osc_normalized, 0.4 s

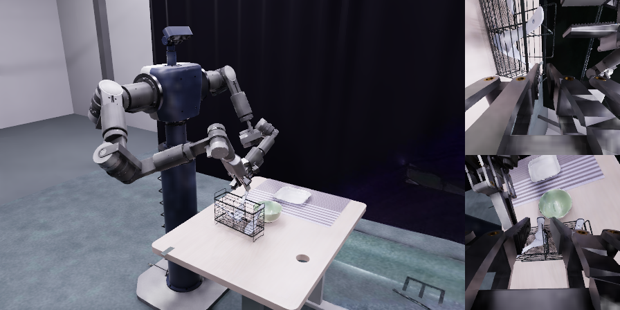R 508 -177 194, -5 59 -81, 96 -19 -20, 32. L 437 -138 163, -5 -90 -42, -4 -42 91, 11. Camera 1173 -1250 781, -52 78 -34, 83 56 0

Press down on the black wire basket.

[0.009, 0.003, -0.032, 0.000, 0.000, 0.000, 0.15, -0.005, -0.046, -0.080, 0.003, 0.004, 0.007, 1.00]
